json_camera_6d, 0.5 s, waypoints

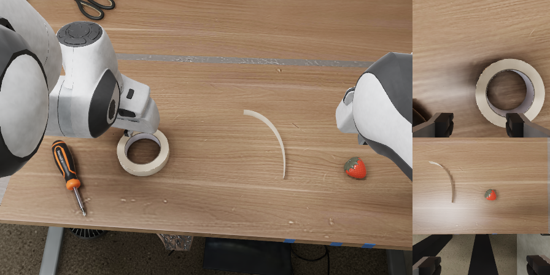R 286 2 645, 1 51 86, 100 4 -4, 78. L -193 -18 899, 0 50 86, 98 18 -11, 49. Camera 869, 0 -50 -86
{"right": {"position": [0.286, 0.002, 0.645], "rotation": [0.053, -0.859, 0.509, 0.999, 0.041, -0.035], "gripper": 0.078}, "left": {"position": [-0.193, -0.018, 0.899], "rotation": [0.209, -0.845, 0.492, 0.978, 0.180, -0.107], "gripper": 0.049}}

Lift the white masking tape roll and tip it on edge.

{"right": {"position": [0.286, 0.002, 0.645], "rotation": [0.053, -0.859, 0.509, 0.999, 0.041, -0.035], "gripper": 0.078}, "left": {"position": [-0.193, -0.017, 0.906], "rotation": [0.211, -0.842, 0.497, 0.978, 0.184, -0.102], "gripper": 0.048}}
